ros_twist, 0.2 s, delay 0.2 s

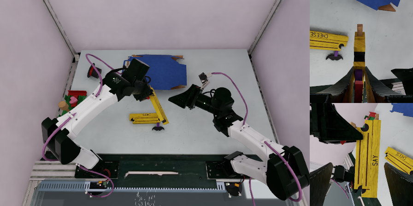R 253 -54 243, 51 86 -4, 48 -32 -82, 82. L 287 54 224, 53 -29 -80, 25 -85 47, 16. Camera -163 11 941, 49 3 -87, 0 -100 -3

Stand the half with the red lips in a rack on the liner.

right_twist: {linear: {x: -0.001, y: -0.002, z: 0.000}, angular: {x: 0.00, y: 0.00, z: 0.00}}
right_gripper: {position: 0.083}
left_twist: {linear: {x: -0.015, y: 0.094, z: 0.056}, angular: {x: 0.10, y: -0.08, z: 0.00}}
left_gripper: {position: 0.000}
